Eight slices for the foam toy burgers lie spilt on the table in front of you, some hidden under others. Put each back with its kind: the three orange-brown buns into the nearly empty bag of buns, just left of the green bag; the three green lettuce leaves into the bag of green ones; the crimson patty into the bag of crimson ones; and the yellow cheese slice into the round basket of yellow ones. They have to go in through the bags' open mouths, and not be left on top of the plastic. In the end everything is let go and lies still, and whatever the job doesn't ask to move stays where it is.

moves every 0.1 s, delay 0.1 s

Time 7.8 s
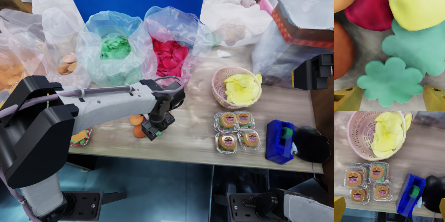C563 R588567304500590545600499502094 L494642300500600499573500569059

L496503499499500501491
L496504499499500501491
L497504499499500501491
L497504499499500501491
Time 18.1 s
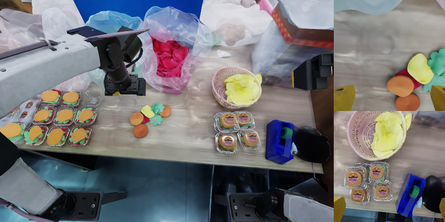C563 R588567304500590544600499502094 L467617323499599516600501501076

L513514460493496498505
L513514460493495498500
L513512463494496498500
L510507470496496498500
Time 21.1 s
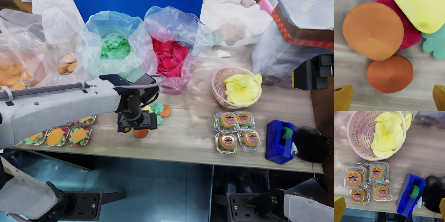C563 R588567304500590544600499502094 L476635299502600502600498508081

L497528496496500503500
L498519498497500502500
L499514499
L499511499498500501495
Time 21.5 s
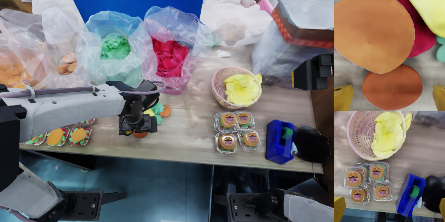C563 R588567304500590544600499502094 L475641298501600500600499509081

L499510499498500502495
L498510499498500502491
L498510499498500502491
L499507499498500501491
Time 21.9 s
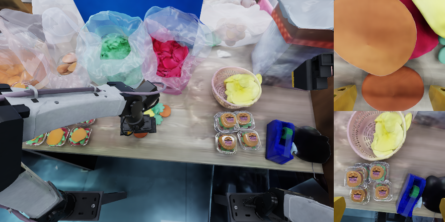C563 R588567304500590544600499502094 L475642298500600500600500509069

L499505500499500501491
L499505500499500501491
L499505500499500501491
L499504499499500501491
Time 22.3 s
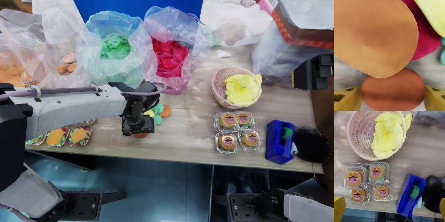C563 R588567304500590544600499502094 L475642298500600500600500509058

L499504499499500501491
L499504499499500501491
L499505499499500501491
L499504499499500501495
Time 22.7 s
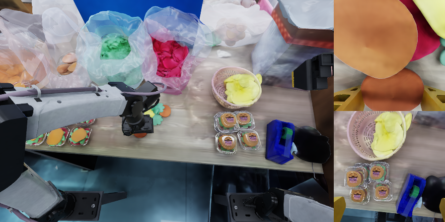C563 R588567304500590544600499502094 L475642298500600500600500509052

L499504499499500501495
L500492499499500501495
L500480500499500501506
L502455502
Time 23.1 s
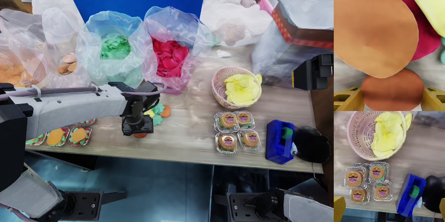C563 R588567304500590544600499502094 L474641296497600497600503509052

L507433508503500497500
L511434513506500494500
L511444514508500493500
L507465510507500494500
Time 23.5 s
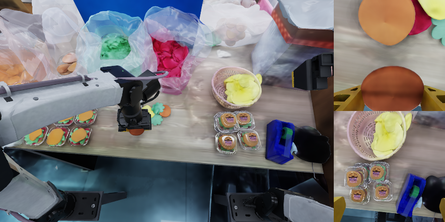C563 R588567304500590544600499502094 L474628297496600494600505509052

L504478507505500496500
L504482506505500496500
L504482506505500496500
L504482506505500496500
L504482506505500496500
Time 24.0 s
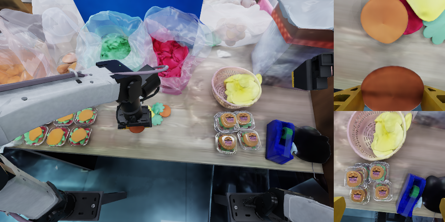C563 R588567304500590544600499502094 L475625297497600496600504509052

L504484506504500497500
L502490504502500498500
L500496501
L499500500
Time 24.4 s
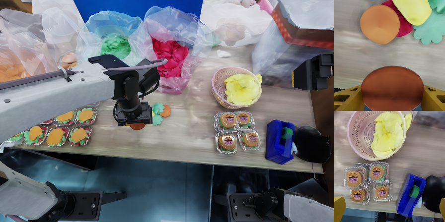C563 R588567304500590544600499502094 L476621299500600499600500509052

hold
L487497508503499501500
L475495516505497501500
L464493522507497502500
L457496523507497505500
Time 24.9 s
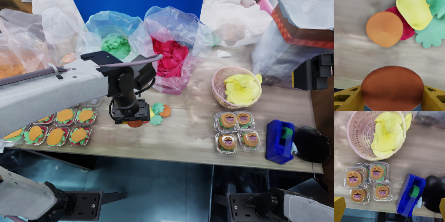C563 R588567304500590544600499502094 L473619301501600502599498511052

L456500521507498506500
L456502521507498507500
L455501521507498507500
L455500521507498507500
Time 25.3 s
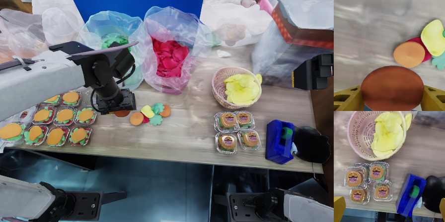C563 R588567304500590544600499502094 L459615311499599513598498518052

L455500520506498507500
L456500520506499507500
L456501520506499507500
L457500519506499506500
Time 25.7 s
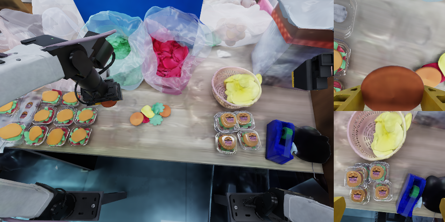C563 R588567304500590544600499502094 L448613319496598520598499522052

L456501518505498506500
L457501518505498506500
L458501519505498507500
L459500520505498507500
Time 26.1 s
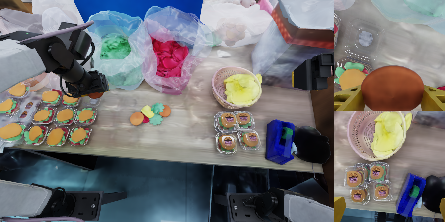C563 R588567304500590544600499502094 L435611326493596529596499526052

L459500522506498506500
L459499525506497506500
L460499527506497506500
L461501529505498506500
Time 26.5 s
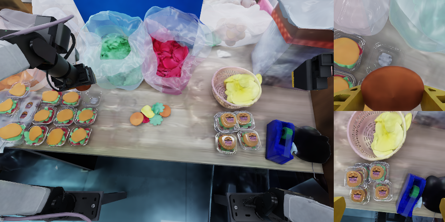C563 R588567304500590544600499502094 L423608333489592537595499531052

L462504529504498505500
L462506529504497505500
L463506530504497505500
L463506531504497505500
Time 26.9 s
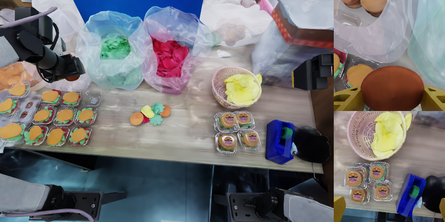C563 R588567304500590544600499502094 L412606343484588544594499535052

L463507531504497504500
L463507531504497504500
L464509531505497504500
L465511532505497504500
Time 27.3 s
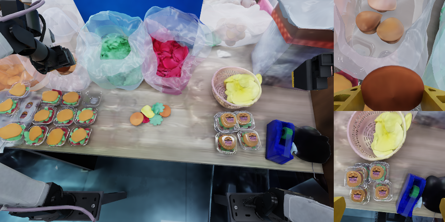C563 R588567304500590544600499502094 L399604355478583552592499540052

L467517532503497503500
L469521533501498502500
L472527533
L474531534
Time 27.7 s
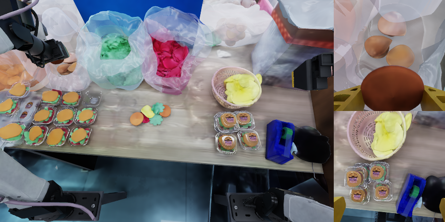C563 R588567304500590544600499502094 L390606364474579555590499543052

L477535534
L479537533
L480537531
L482534527
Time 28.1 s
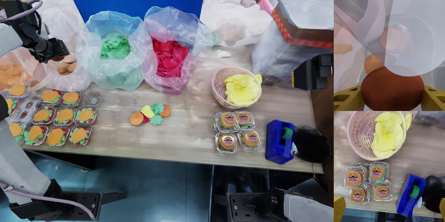C563 R588567304500590544600499502094 L383613375474579555590500544052

L484531521
L487529517
L489528513
L490527511
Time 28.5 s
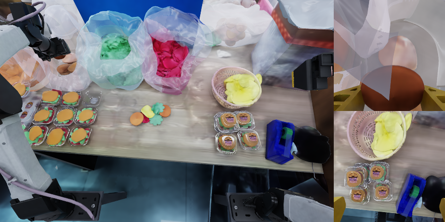C563 R588567304500590544600499502094 L379617383473578556590500543052

L491527508497500500500
L491526507
L492525505497500500500
L492525505497500500500
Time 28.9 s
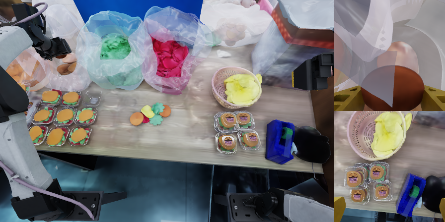C563 R588567304500590544600499502094 L378620386473578556590499543052

L492524503496500500500
L493525503496501500500
L493525503496501500500
L494524501496500499500
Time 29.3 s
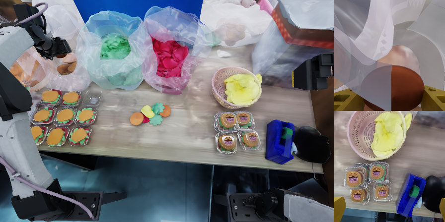C563 R588567304500590544600499502094 L377621388473578557590500543052

L494523500496500499500
L495522499497500499515
L495521499497500499515
L495522498497500499508
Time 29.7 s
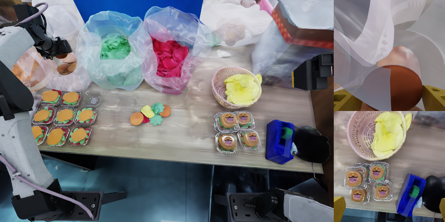C563 R588567304500590544600499502094 L377621388474578556590500543062

L495522499497500500500
L496520499
L498515498
L499508499
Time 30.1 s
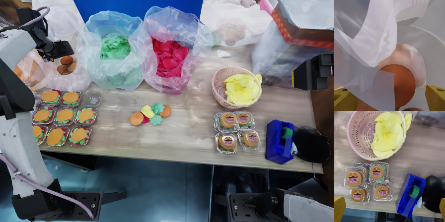C563 R588567304500590544600499502094 L376625388474579555590500543066

L500503499
L500503498
L500503498
L500504498
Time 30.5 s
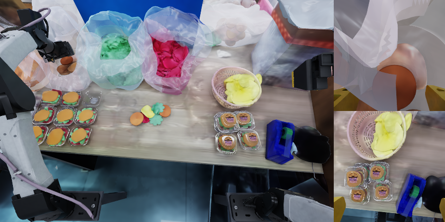C563 R588567304500590544600499502094 L376626388474579555590500543066

L500502498
L500502498
L501502498
hold
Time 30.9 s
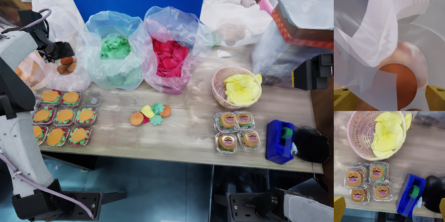C563 R588567304500590544600499502094 L376627388474580554590501543066

hold
L500497501
L500497501
L500497501
L500497501
L500497501
L500497501
L500497501
L500497501
L500497501
L500497501
L500497501
L500497501
L500497501
L500497501
L500497501
L510484483
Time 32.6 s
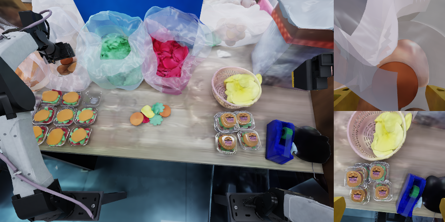C563 R588567304500590544600499502094 L376627388474580554590501543066

L520470466
L528456452
L530441452504500501500
L532448459504500501500
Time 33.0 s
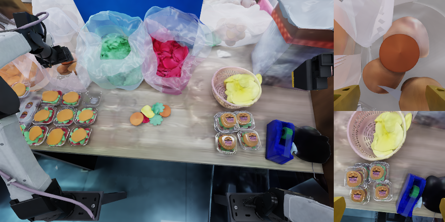C563 R588567304500590544600499502094 L380621376475582552590501543066

L530463464
L530481466499503501500
L531491464495507502500
L534495464493512502500
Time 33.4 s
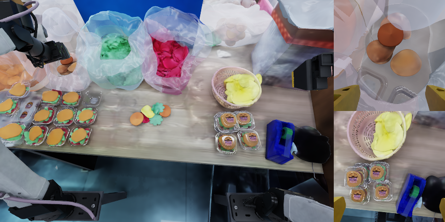C563 R588567304500590544600499502094 L388609364476581554591500541066

L536495466492516503500
L538497467492519504505
L540500468492521504505
L542502468491522503505
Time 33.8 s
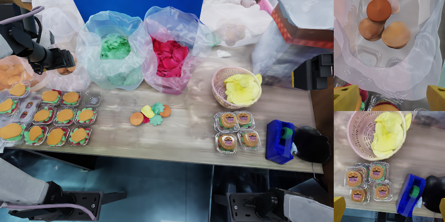C563 R588567304500590544600499502094 L398608353481585550596506528069

L542503468491522503500
L542504469492521503500
L542505469492521503500
L542506469491521502500
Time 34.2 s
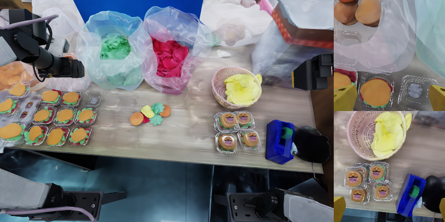C563 R588567304500590544600499502094 L410609344488589544599510507073

L542507470491521502500
L542508472491521502500
L543508472491521503500
L543509473491521503500
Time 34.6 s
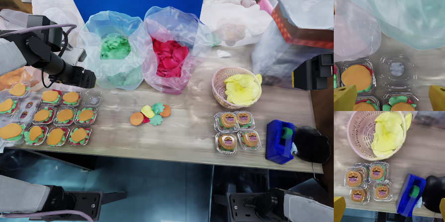C563 R588567304500590544600499502094 L422611336494593536598512486073

L543510473491521502500
L542511474491521502500
L542512474491521502500
L542514475491521502505
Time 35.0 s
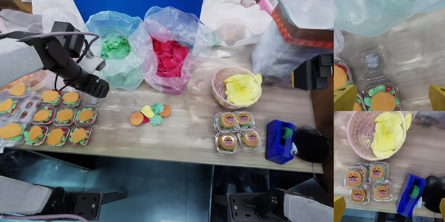C563 R588567304500590544600499502094 L435613329498596527593512464073

L542516475490520502505
L541519475489520503500
L541520476488519503500
L541519479489519502500
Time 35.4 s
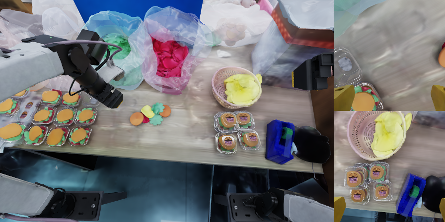C563 R588567304500590544600499502094 L448617321500598518583510445077

L540516483491519501500
L530511489494514500500
L525512489495512501500
L522512490495511501500
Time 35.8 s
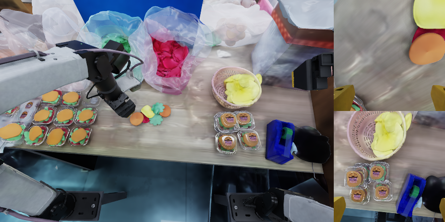C563 R588567304500590544600499502094 L459621316501600508572505431077

L522513489494511501500
L519513490495510501500
L515509493496508500500
L513508493497507500500
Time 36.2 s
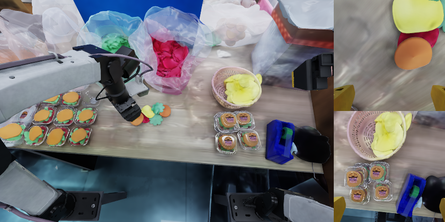C563 R588567304500590544600499502094 L464625314500600504566503425077

L512507494497506500500
L512508493497507500500
L512509493496507500500
L512509493496506500500
